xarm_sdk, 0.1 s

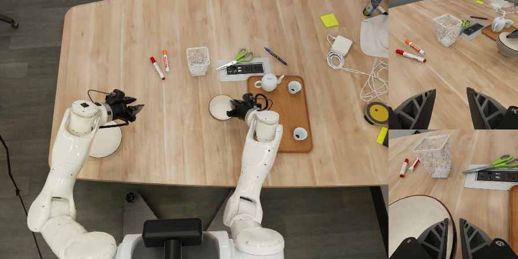R 585 -226 106, 70 35 -62, 30 -94 -19, 11. L 555 159 193, 49 -60 -63, -70 -70 12, 40. Camera 32 -44 1266, 36 -1 -93, -4 -100 0
right.set_servo_cartesian([585.5, -225.8, 105.7, -162.8, -49.7, 4.3])
right.set_gripper_position(103)
left.set_servo_cartesian([555.0, 158.8, 193.1, 168.9, -49.9, -36.3])
left.set_gripper_position(375)

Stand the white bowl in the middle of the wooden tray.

right.set_servo_cartesian([584.0, -261.4, 103.2, -162.8, -49.6, 0.7])
right.set_gripper_position(0)
left.set_servo_cartesian([555.0, 158.3, 193.3, 168.9, -50.0, -36.3])
left.set_gripper_position(381)
